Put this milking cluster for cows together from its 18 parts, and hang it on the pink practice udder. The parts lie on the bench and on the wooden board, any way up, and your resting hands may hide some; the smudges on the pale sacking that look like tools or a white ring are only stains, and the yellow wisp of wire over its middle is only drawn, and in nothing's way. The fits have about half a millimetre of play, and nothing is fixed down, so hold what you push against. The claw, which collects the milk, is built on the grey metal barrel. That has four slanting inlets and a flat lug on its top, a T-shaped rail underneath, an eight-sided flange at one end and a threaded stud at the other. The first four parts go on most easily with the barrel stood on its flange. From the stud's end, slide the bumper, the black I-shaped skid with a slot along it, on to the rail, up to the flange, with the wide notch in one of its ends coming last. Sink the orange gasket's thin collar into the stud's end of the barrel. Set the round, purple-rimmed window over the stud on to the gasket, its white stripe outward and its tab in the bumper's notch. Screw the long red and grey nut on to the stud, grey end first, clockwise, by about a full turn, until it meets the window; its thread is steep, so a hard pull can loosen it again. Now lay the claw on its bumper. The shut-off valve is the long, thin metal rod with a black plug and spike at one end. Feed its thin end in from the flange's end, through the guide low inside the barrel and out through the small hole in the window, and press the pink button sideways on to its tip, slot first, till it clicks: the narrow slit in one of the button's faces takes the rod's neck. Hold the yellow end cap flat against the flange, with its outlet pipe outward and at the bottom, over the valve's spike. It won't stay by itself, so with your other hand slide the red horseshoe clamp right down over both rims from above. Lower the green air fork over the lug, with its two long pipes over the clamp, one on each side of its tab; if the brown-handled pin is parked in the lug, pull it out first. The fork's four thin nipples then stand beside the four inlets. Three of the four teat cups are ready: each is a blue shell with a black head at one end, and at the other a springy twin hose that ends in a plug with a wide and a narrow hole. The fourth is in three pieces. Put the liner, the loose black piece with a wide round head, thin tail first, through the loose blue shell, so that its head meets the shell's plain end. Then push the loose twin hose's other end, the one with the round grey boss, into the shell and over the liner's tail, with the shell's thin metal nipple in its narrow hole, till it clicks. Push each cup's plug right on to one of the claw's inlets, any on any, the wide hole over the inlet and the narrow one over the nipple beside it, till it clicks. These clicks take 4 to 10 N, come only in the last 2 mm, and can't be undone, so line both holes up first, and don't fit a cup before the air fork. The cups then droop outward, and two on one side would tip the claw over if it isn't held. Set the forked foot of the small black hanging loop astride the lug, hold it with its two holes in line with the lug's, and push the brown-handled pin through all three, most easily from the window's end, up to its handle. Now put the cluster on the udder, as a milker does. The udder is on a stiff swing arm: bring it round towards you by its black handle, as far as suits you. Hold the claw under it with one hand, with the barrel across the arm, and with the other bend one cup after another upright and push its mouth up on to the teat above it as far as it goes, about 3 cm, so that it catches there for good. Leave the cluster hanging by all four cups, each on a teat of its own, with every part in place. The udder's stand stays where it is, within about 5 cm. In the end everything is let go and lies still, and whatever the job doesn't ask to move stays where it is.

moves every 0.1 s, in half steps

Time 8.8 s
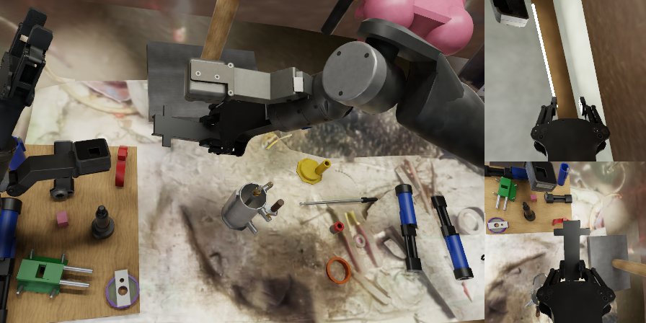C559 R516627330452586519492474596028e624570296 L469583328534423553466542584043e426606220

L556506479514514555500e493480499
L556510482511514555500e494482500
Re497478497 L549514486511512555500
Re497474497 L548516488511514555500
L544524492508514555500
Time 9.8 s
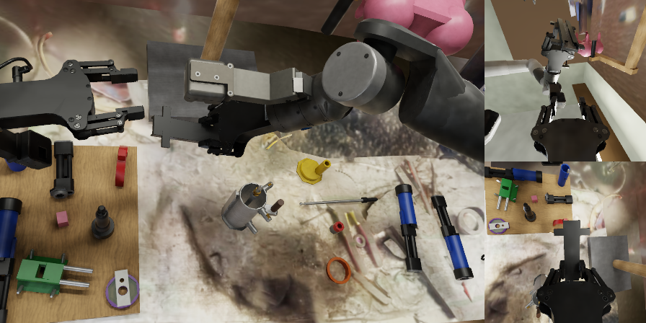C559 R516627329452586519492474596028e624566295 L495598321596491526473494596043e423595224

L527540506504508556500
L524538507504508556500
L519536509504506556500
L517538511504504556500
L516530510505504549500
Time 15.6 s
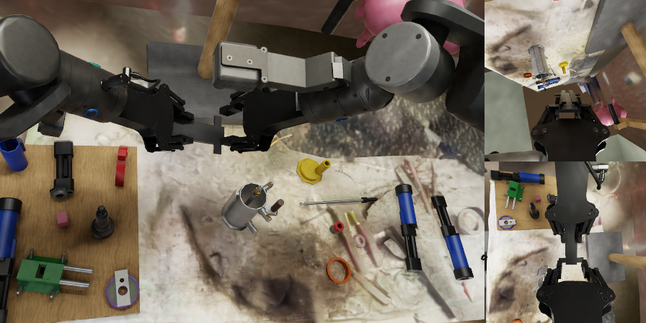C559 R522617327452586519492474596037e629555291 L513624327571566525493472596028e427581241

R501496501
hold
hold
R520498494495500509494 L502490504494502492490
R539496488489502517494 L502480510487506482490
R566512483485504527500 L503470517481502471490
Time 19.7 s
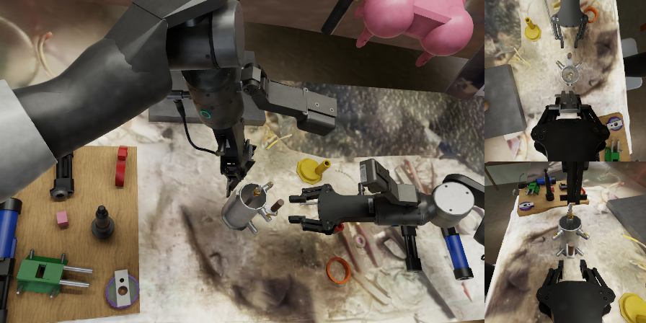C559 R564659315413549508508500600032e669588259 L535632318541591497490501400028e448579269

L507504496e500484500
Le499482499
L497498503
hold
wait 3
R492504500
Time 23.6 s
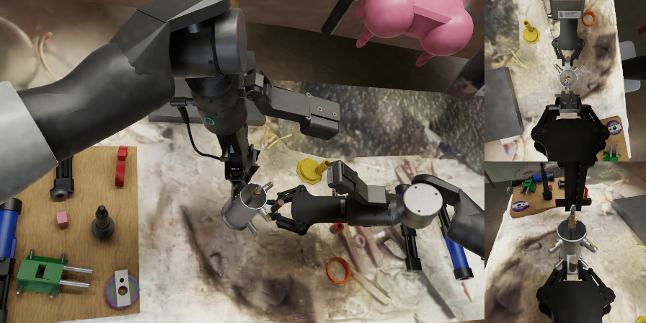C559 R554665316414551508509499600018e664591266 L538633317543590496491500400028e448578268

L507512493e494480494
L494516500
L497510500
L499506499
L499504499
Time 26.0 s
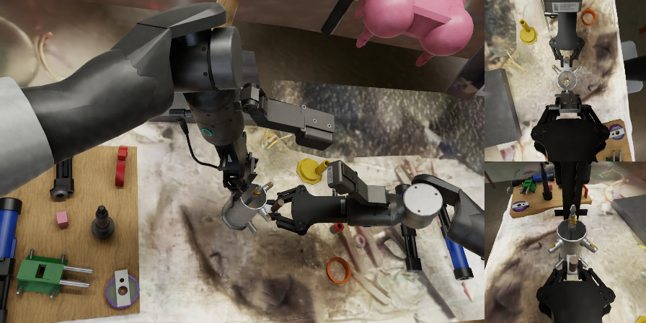C559 R554665316414551508509499600018e664591266 L538638316543590497490501401028e448571268

L500504500
hold
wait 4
L500506500
L500510500
L500520500
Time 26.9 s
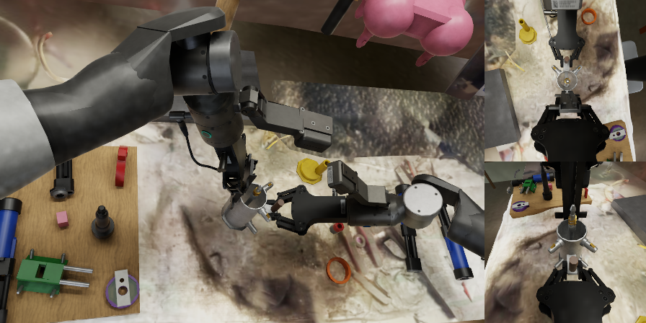C559 R554665316414551508509499600018e664591266 L538639316543590497490501401028e448572268

L500528500
L500532500
L500534500
L500536500
L500536500
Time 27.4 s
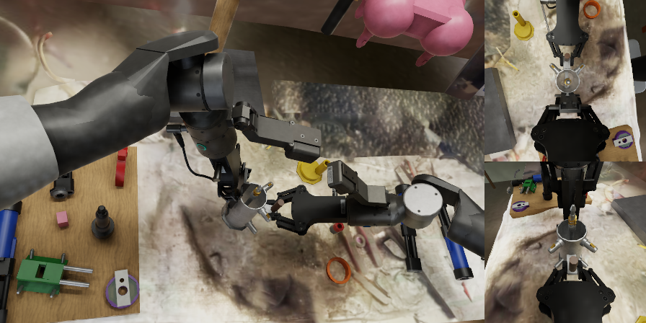C559 R554665316414551508509499600018e664591266 L538648316543590497490501401028e448575268

L500536500
L500536500
L500538500
L500536500
L500532500
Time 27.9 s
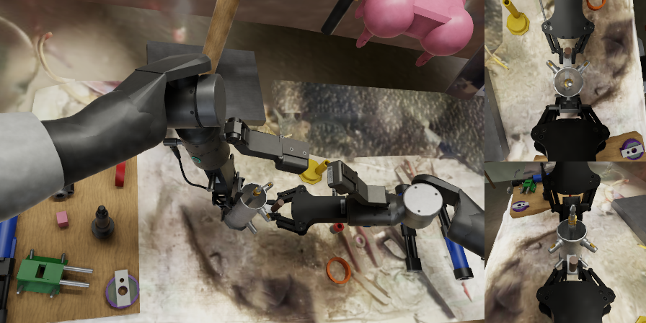C559 R554665316414551508509499600018e664591266 L538657316543590497490501400028e449579269

L500528500
L500522500
L500518500
L500512500
L500506500
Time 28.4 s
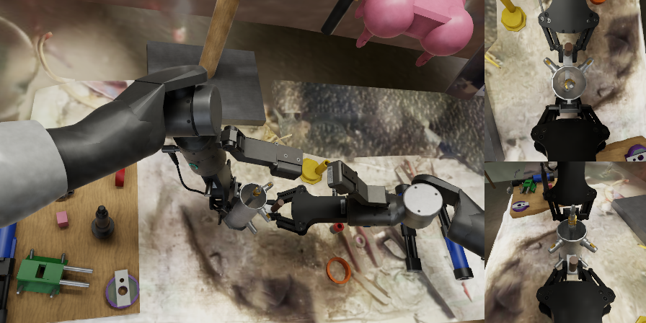C559 R554665316414551508509499600018e664591266 L538661316543590497490501400028e449582269

L500502500
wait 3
L500500500500500500514
L500500500500500500512
L500500500500500500510
hold
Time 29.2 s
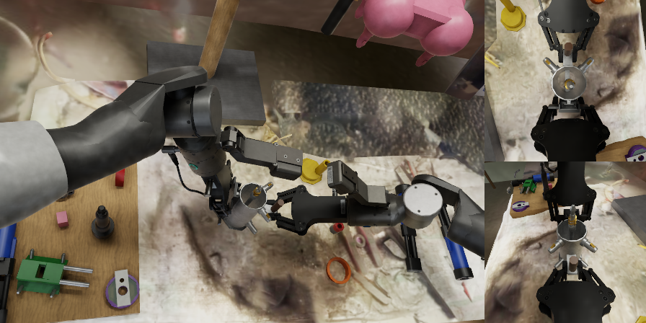C559 R554665316414551508509499600018e664591266 L538661316543590497490501400038e449582269

hold
hold
L494488500
L490478502
L476470493500502497500
L466468484501502493500
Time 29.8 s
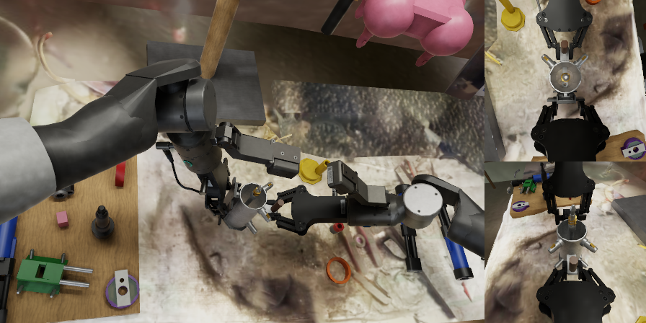C559 R554665316414551508509499600018e664591266 L535658315544590496489501401038e446581266

L459502450502506483500
L460536415504510473500
L479524394501506462500
L503494390498500453500
L549460423495490456500
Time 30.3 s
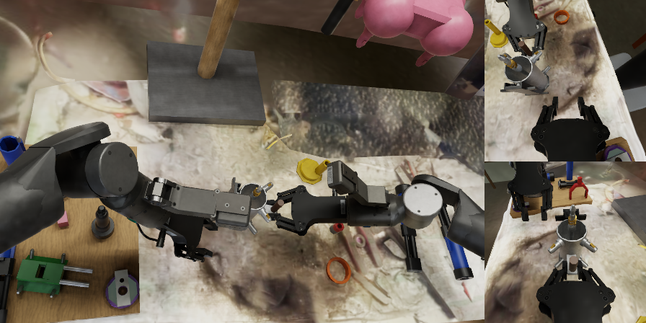C559 R554665316414551508509499600018e664591266 L530659296566575496485508401038e430586247

L582446454494482463500
L608464476497480472500e507542504
L614494482495480479500e523556525
L621518480495482482500
L621532483495484485500
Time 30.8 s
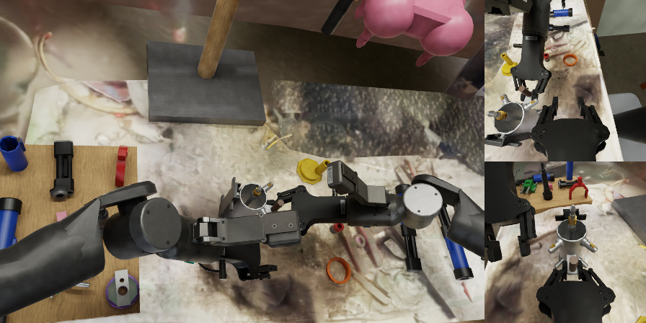C559 R554665316414551508509499600018e664591266 L559655291582556510507506400038e434598249

L618542483493484487500
L614548488493484490500
L600546491496486493500
L588542492496488496500
L568534496496492496500e557556510
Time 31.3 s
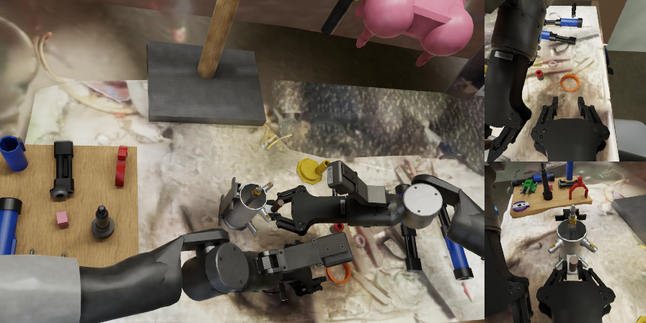C559 R554665316414551508509499600018e664591266 L582664290584551519520503402038e450614259

L554526496497494497500e547548503
L533516504499494499500
L521506501
L507502504
L502500504
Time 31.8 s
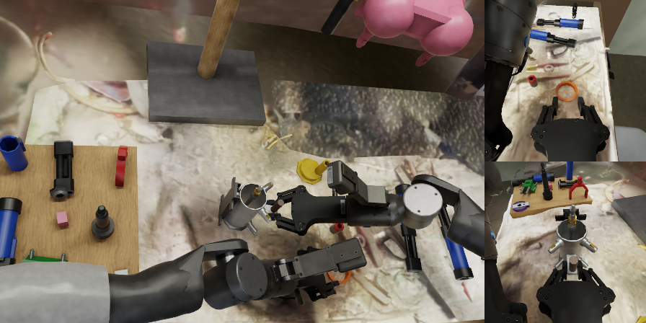C559 R554665316414551508509499600018e664591266 L590668289584550520523501403038e457620260

hold
hold
hold
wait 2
L500500500500498500528
L500500500500498500528
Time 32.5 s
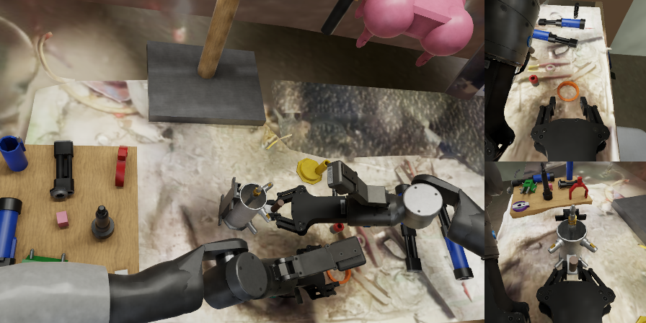C559 R554665316414551508509499600018e664591266 L590668290584550521524501403048e457620260

L501500499500500500518
hold
hold
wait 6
L507502501
L514506503
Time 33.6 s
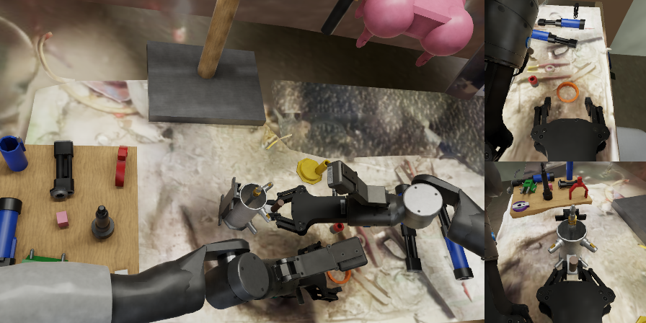C559 R554665316414551508509499600018e664591266 L591668290584550521524501403065e457621260

L524510507499500499500
L528516508
L530516506
L530516506
L524516504
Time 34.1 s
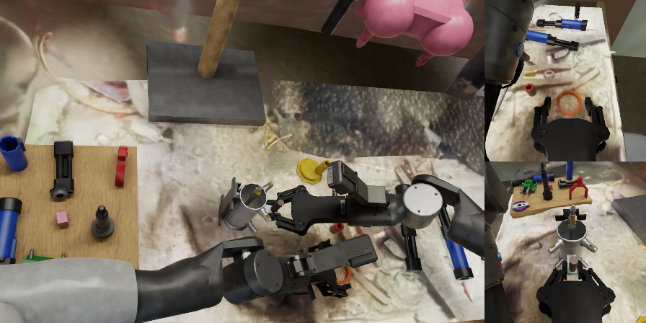C559 R554665316414551508509499600018e664591266 L598672292584550521524501403065e464623262

L518514501
L511510500
L507506498
L503504500
hold
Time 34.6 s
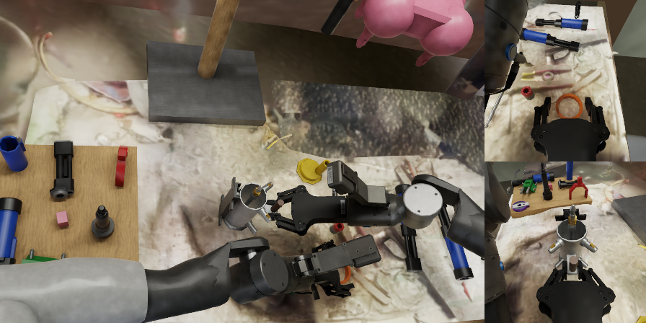C559 R554665316414551508509499600018e664591266 L600673293584550521524500403065e467624263

hold
hold
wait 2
L500500497500500500460
L500500497500500500460
L501500499500500500460
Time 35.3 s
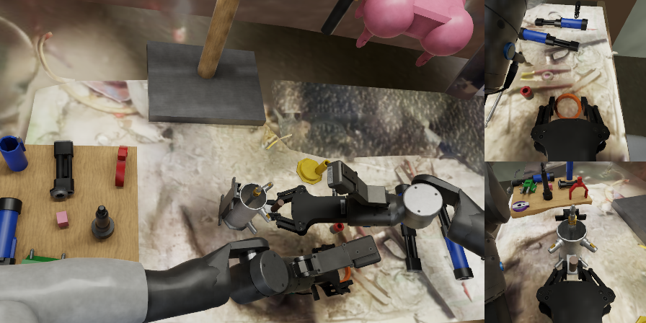C559 R554665316414551508509499600018e664591266 L601673292584550521524500403050e467624263

L500500500500498500460
L500500500500498500460
L499500499500500500460
hold
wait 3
L500490500
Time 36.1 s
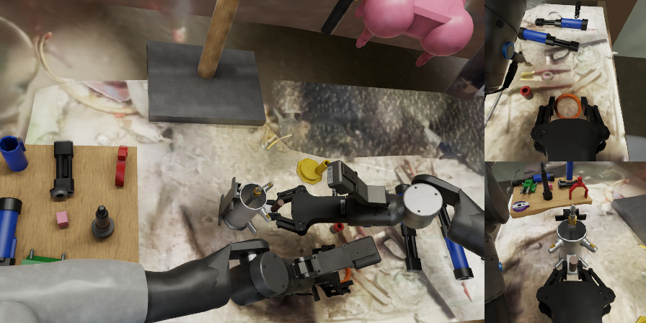C559 R554665316414551508509499600018e664591266 L601673292584550521524500403050e467624262

L500480500
L500464503
L499454504
L485432505500504492490
L469416504500508486490
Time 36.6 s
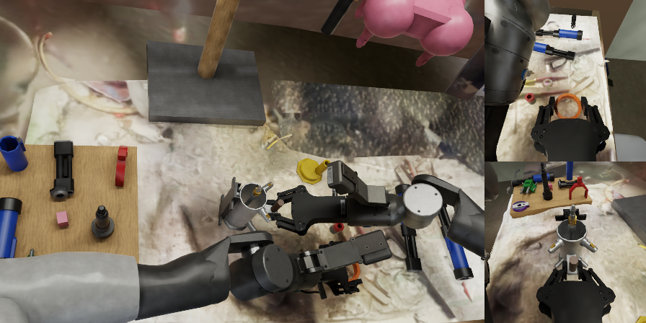C559 R554665316414551508509499600018e664591266 L599662291586547518521499402050e462621263

L441408513500510483490
L428404514501512482490
L417406523502510483490
L418406522502510483490e430462460
L414412529501508487490e437462459
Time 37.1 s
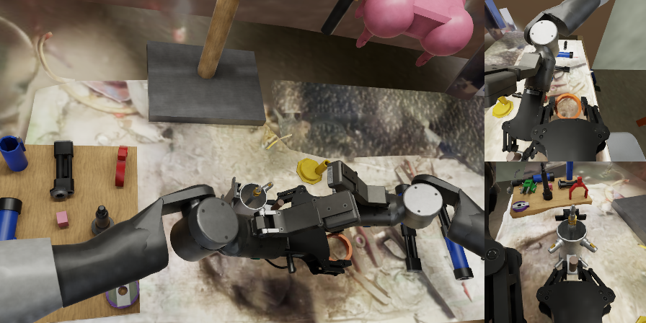C559 R554665316414551508509499600018e664591266 L580639294594534508509496401050e445610256

L412416534501506493490
L405440553503500503490
L401462566503494511490
L401494580503488520490
L406510587503486523490
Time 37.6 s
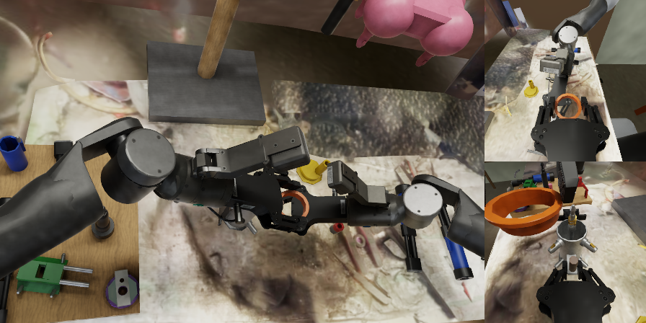C559 R554665316414551508509499600018e664591266 L557631307591541510511498401050e435600250

L432534571503488520490
L456550552502490516490
L481556520499496507490
L496552507
L501540499
